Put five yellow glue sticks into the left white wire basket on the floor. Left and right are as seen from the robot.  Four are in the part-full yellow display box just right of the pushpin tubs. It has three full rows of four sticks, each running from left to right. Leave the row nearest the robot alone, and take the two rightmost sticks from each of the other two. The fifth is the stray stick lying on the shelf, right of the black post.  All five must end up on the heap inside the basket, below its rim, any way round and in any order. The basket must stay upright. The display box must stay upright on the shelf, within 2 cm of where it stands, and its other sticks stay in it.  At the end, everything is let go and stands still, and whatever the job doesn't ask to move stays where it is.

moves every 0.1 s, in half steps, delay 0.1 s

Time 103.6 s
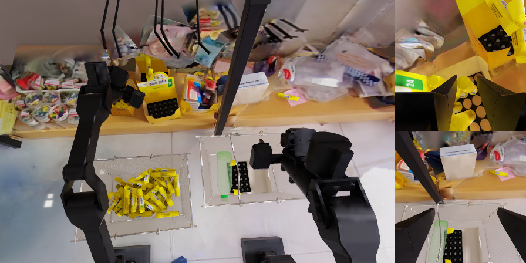C569 R554624293495567574600503504086 L427653359498570571589534469024

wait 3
L497500499500500500495
L496500500498500501495
L498500501498500501494
L500498500500500500494
L500500500500500500495
L500502500500500500494
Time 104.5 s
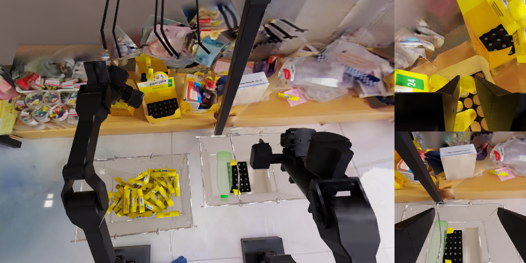C569 R554624293495567574600503504086 L427653359498570571589534469018

L500498500500500500495
L500502500500500500495
L500492500501500493507
L496486497501500488500
L495480494503500487500
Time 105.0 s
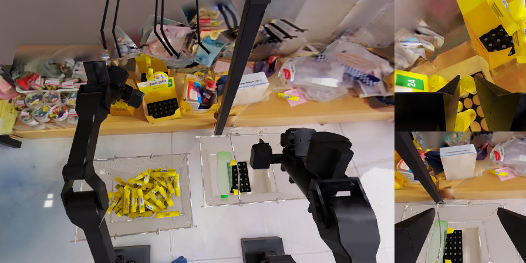C569 R554624293495567574600503504086 L427652359501571571590530469018

L498476492503500487500
L503450462502500486500
L508428433502500486500
L507426438506500490500
L501436459511500495500
